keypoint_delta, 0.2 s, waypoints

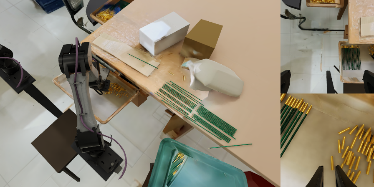R -222 942 536, 3 92 40, 98 5 -20, 14. L -490 468 758, 32 88 36, 77 -2 -63, 90. Camera 785, 0 89 46, 100 0 0

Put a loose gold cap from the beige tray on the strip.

R503518506504502496495501498 L500500500504500497497500503
